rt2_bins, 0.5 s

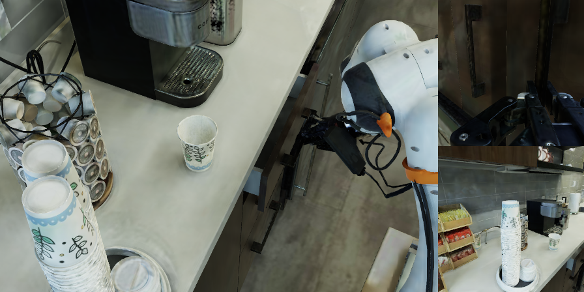R 442 -436 -121, 71 8 -70, 69 9 71, 15. Camera 155 507 996, 32 -55 -77, -86 -50 0

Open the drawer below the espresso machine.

0 82 123 129 128 128 128 254
